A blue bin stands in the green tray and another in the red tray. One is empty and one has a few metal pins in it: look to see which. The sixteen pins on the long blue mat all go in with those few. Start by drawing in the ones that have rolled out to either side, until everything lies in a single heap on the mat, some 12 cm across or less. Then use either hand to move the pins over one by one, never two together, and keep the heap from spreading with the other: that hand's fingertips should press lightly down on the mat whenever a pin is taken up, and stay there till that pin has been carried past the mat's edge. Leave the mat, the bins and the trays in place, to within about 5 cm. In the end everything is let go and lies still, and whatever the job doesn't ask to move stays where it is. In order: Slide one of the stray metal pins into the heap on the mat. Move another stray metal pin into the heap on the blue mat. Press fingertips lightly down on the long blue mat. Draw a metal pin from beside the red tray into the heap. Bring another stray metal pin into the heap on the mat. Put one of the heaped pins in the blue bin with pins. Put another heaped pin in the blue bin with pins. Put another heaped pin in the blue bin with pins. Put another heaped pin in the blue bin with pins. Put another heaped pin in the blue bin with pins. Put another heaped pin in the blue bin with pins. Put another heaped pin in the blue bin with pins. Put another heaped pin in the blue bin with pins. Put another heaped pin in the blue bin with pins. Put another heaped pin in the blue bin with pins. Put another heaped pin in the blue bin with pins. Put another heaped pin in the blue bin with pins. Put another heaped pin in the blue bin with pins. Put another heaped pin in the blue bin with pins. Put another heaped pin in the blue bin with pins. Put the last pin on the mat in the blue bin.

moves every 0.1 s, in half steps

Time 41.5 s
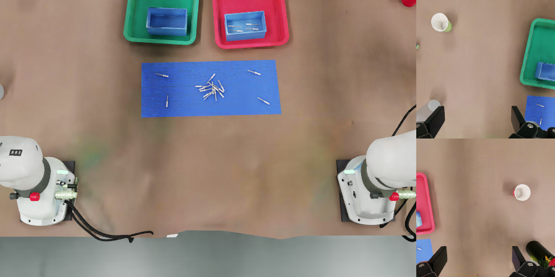C577 R643696429500600503600500496087e631647310 L380699429498600500600502508087e367647312

R488506493497490501460 L510506490501502498460
R477512487493480501460 L520512481500502496460
R454524477494472499460 L539522462502504496460
R435534464496468500460 L558530445502504496460
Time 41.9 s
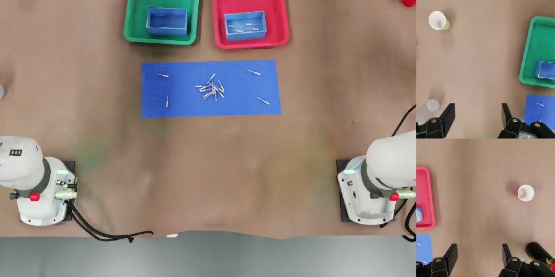C577 R639699428500600501600500503058e631647310 L382702427499600499600501507060e367646311

R438532463497472501461 L560526442502504496460
R436532455500474500471 L563528432503502499469
R436530451503476499481 L565530428504498497479
R430532445503476499492 L568534423504498497488
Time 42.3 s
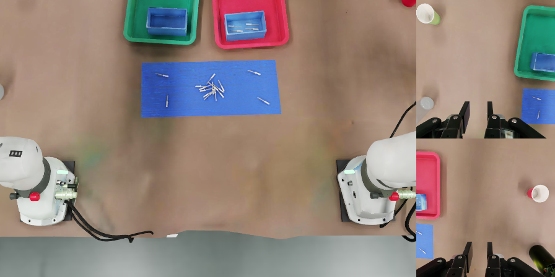C577 R629704424500600498599500514024e629646306 L391706420499600498600501504025e369645304

R447524455503480499500 L553528438
R446526454504480500500 L554528436
R444530453504478500500 L556530435
R436536451504476500500 L564534430
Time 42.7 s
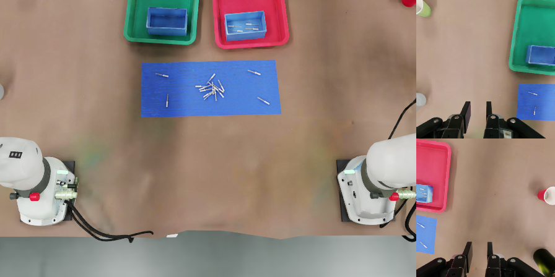C577 R620709419500600498597500523024e628645301 L399711412499600498600501504024e369644298

R448528458504482500500 L551526441504498497500
R444528457504480500500 L552528439
R442528456504480500500 L555528437
R433532452504476502500 L564532430
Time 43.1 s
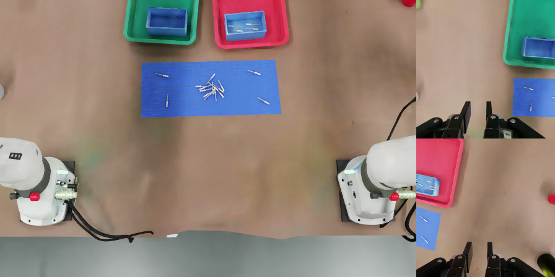C577 R611714414501600499595500532024e627644296 L407715405499600498600501503024e370643292

R447524459504482502500 L551526441
R445526458504480502500 L552526439504498497500
R441528458504480502500 L554528439
R429534454504478502500 L563532432
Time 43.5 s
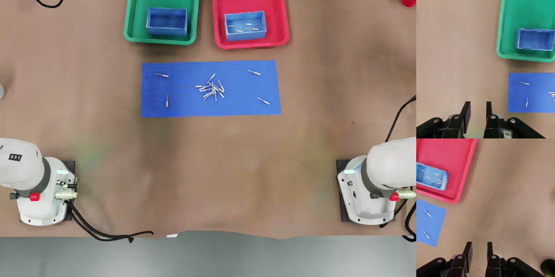C577 R602719409502600499592499540024e626644293 L414720397499600498600501502024e371643287

R443526462503482504500 L551524446
R442526461503480504500 L553526442505498498500
R441528458503480504500 L554526440
R431532455503478504500 L562532434
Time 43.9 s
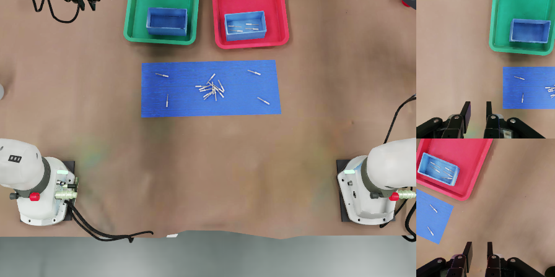C577 R593724404502600498588499548024e625643291 L422725390498600498600502501024e371643283

R445524463503482504500 L549524445
R443528462504480505500 L550528443504498497500
R442532461504480505500 L551530441
R435538457503478504500 L558536436
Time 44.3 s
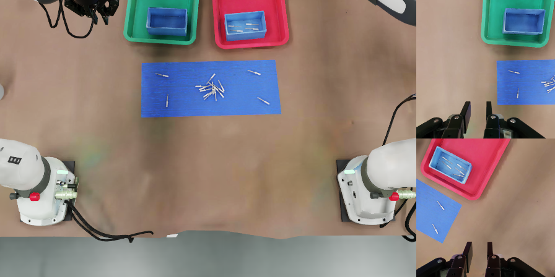C577 R584729400502600499583499555024e624643289 L430730382498600498600502500024e371644280

R450530463503482504500 L547528448
R447534464503480504500 L547534448505498496500
R446540466503480504500 L547540448
R441548463503478504500 L555548441
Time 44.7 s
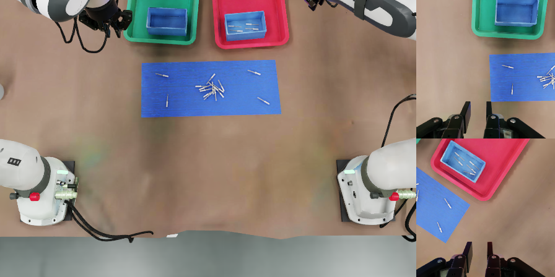C577 R575735395502600499578499562024e623643289 L437736375499600499600501499024e372644279

R453538469503482504500 L543536451
R452544471503482504500 L542542453504498497500
R451552473502480505500 L541546454
R445562472500478504500 L548558451
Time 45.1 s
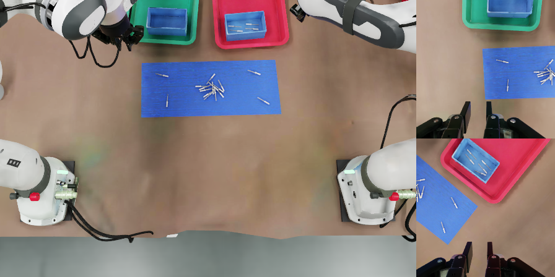C577 R568742391502600500573498569024e622643288 L443743369498600499600502498024e372644278

R455550478500482504500 L539546458
R454556479500480504500 L541554459502498496500
R456562480500480504500 L542560461
R453574478500476504500 L547572460
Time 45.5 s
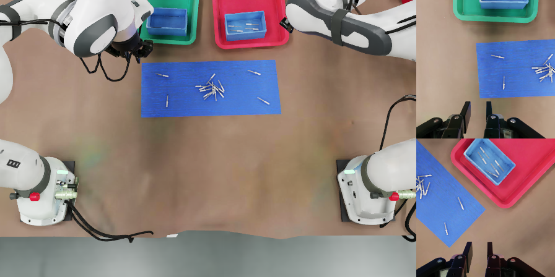C577 R562751387501600500567499575024e621644291 L448751363498600501600502497024e373644278

R461558483499482502500 L539558467499498497500
R463564484499480502500 L538564468
R464568487501480503500 L539570471
R464578487501476503500 L540580469499498497500
